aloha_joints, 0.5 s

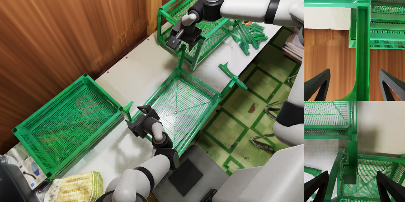R joints 45 150 63 -94 43 11 -73, 521 -278 222, -1 -2 -100, 99 14 -2, 67. L joints -83 27 -124 -108 -76 49 -61, 444 81 164, 86 11 -49, -13 99 -1, 68. Camera 216 195 861, 29 -27 -92, -68 -73 0
[-1.456, 0.476, -2.162, -1.888, -1.326, 0.851, -1.058, 0.75, 0.787, 2.612, 1.099, -1.636, 0.742, 0.184, -1.282, 0.74]

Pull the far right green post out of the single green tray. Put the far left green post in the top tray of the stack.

[-1.371, 0.525, -2.083, -1.832, -1.379, 0.766, -1.051, 0.76, 0.788, 2.651, 1.048, -1.639, 0.778, 0.156, -1.213, 0.77]
